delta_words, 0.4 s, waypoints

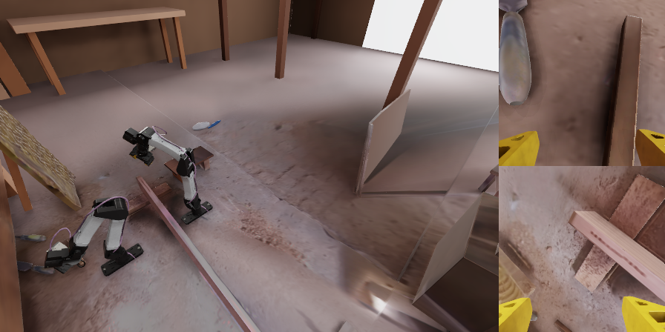R -623 833 1075, -41 86 30, 84 48 -23, 63. L -914 1115 623, -67 65 34, 39 -7 92, 67. Camera 1176, 0 63 78, 100 0 0

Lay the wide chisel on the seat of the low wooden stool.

R right 0 open 1 L left 50 down 3 near 46 tipnear 4 ccw 14 tipleft 1 open 1
